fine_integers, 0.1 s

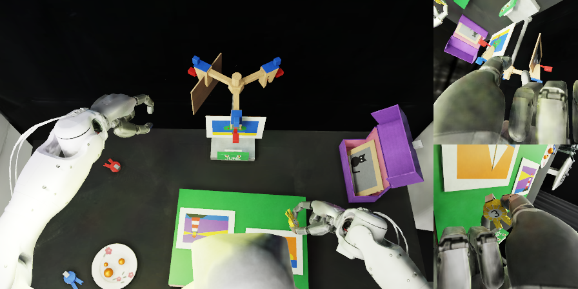R 351 -170 121, -21 66 -72, -87 21 45, 32, tips -48 -78 198, -44 -116 199, -22 -77 99, -1 -79 92, 17 -86 81. L 566 236 341, 16 -51 -84, 99 8 14, 27, tips -45 81 195, -43 115 196, -20 76 100, 0 78 94, 19 84 83. Camera 49 44 1232, 45 1 -90, 2 -100 -1
35115,-16969,12076,-15132,22801,10651,3171,-4792,-7768,19824,-4435,-11648,19854,-2161,-7696,9945,-125,-7933,9197,1656,-8559,8065,56638,23627,34069,18106,18962,-3677,2688,-4493,8052,19545,-4345,11480,19594,-2032,7587,9996,-10,7752,9388,1878,8442,8306

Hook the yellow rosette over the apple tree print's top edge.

36135,-13922,15275,-13520,21626,12661,1945,-4799,-7748,19831,-4425,-11626,19848,-2162,-7696,9945,-125,-7933,9197,1656,-8559,8064,56643,23645,34049,18119,18970,-3660,2819,-4478,8083,19535,-4315,11403,19565,-2038,7596,9986,-12,7755,9384,1873,8449,8299
